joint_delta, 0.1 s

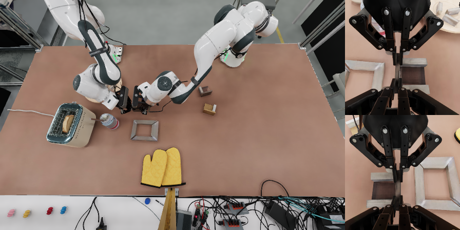R joints 42 12 -19 -132 54 143 -109, 474 -240 115, -1 47 -88, 100 0 -1, 10. L joints -40 55 -20 -70 -7 145 48, 475 -185 116, -4 -50 -86, -100 2 4, 9. Camera 828 28 931, -35 -1 -94, 0 100 -1

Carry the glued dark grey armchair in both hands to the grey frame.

R490516507519533496469491 L497504512504512510497491
